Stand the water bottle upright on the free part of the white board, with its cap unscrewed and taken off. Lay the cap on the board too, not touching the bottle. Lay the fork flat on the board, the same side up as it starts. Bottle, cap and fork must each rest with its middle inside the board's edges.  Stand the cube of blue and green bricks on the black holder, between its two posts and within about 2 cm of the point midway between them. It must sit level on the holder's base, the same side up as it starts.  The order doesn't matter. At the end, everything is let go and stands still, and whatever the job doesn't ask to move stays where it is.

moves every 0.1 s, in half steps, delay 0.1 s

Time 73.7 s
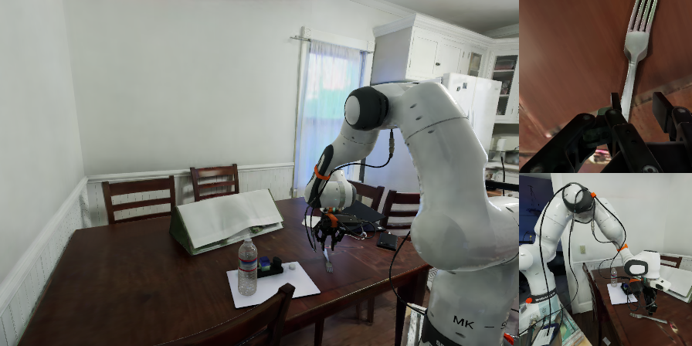C512 R574636495501600504400501501036e578491409

R501528504495524503500
R498526500495518503500
R496524499495512503500
R494522499495508505500
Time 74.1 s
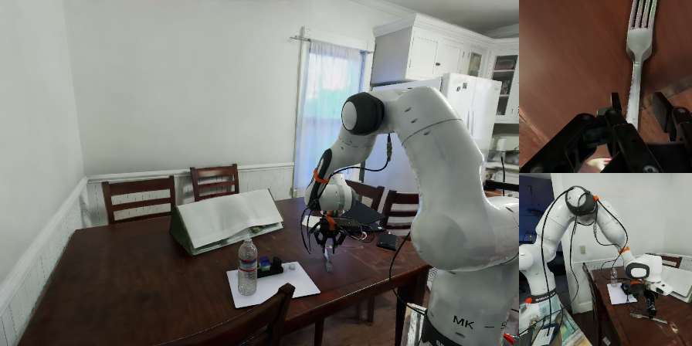C512 R575640496501600502400501509036e578494411

R494522499497506506500
R492518499497506506500
R492512499497506504500
R492508501499506504500
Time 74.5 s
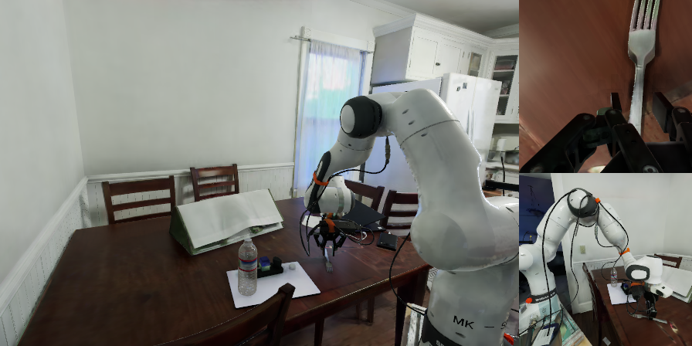C512 R576642496501600502400501510036e577495412

R492504501499506506500
R492504499499506506500
R492504499499506506500
R492504499499504504500
R492504499499504504500
R492504499499504504500
R492504499499504504500
R492504499499504504500
R492504499499504504500
R492502499
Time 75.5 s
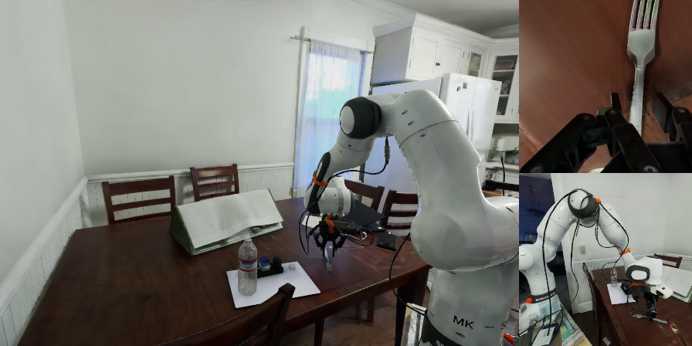C512 R575643496501600501401501511036e577496413

R494502499
hold
hold
hold
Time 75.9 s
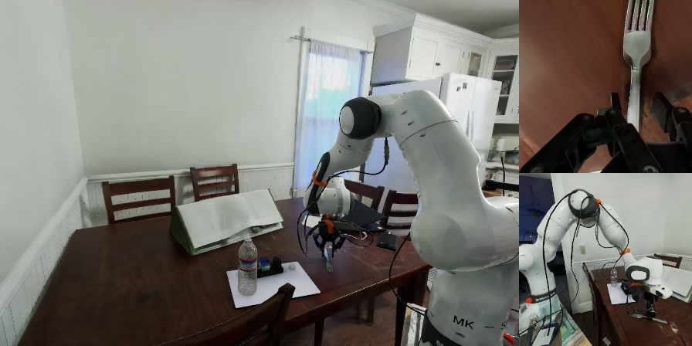C512 R575643496500600501401500512036e577496413

R500504502
R500510502
R500510500
R502512500
R502512500
R502512502
R500510502
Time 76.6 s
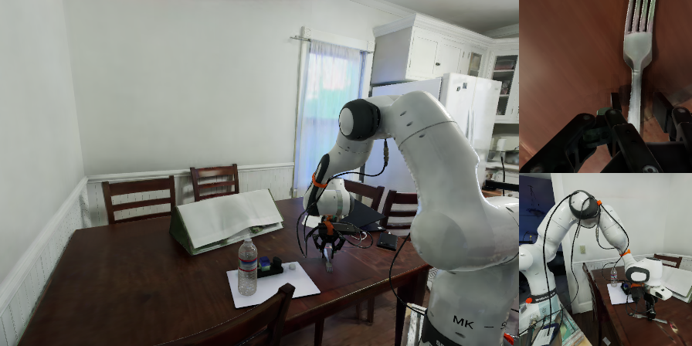C512 R575645496500600501401500512036e577497414

R500508502
R500506502
R500504502500500502464
R502502502500500502464
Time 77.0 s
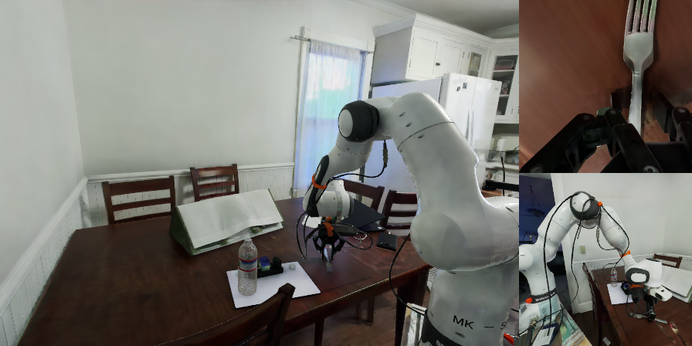C512 R574647496500600501401500512032e577498414

R502500502500500502467
R502500500500500500478
R502502498500498500488
R500502498500498500488
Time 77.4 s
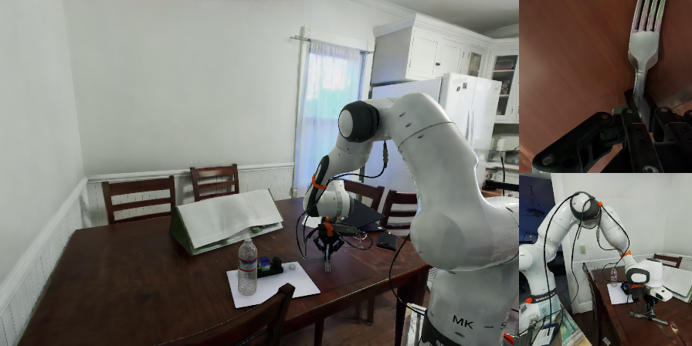C512 R574646496500600501401499513012e577498414

R500502498500498500488
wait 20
R502476498
R502452498
R490426486500484500490
R476402472498468500490
R456388450498456500490
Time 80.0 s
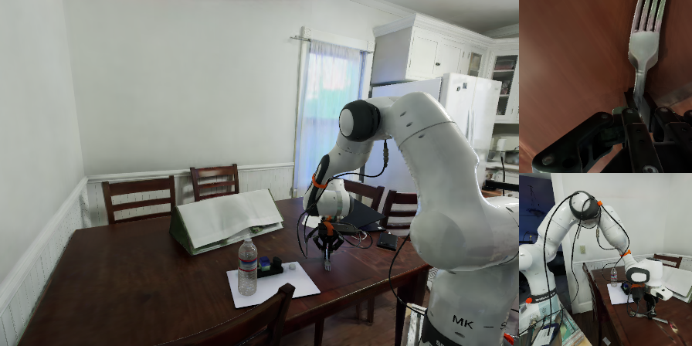C512 R574644497499600502400499508012e577496413

R439384431496450501490
R430394419496450499490
R431404413496450499490
R448422424496462499490
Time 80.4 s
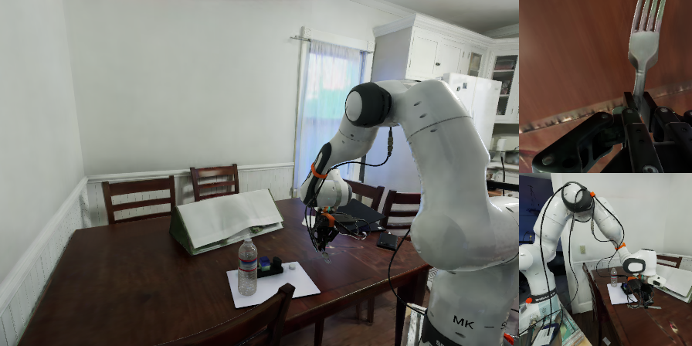C512 R566633491499600502401499484012e578488406

R450430425496462499490
R451432427496460497490
R458440436496466497490
R452438433496464497490
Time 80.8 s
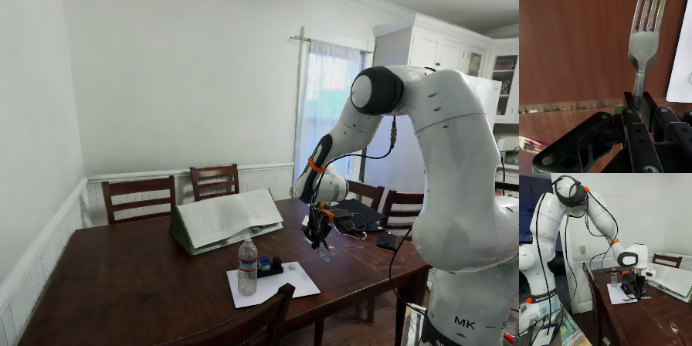C512 R557627483498600502407499464012e578482399

R447438428496460497490
R456444436498466498490
R451446431498464498490
R449448427498462498490
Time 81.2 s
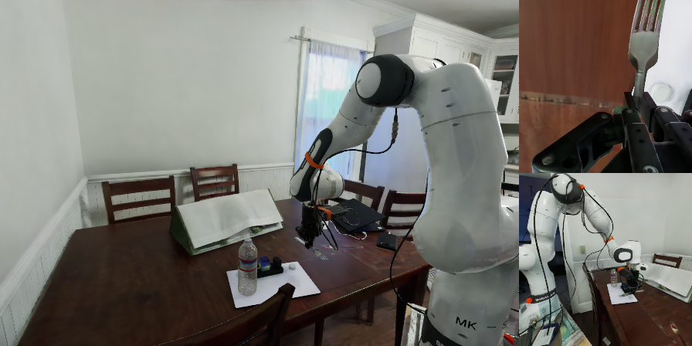C512 R549622475498600501415499447012e577478393

R456454436498466498490
R452458433498464498490
R449462431498460498490
R456466438498466498490
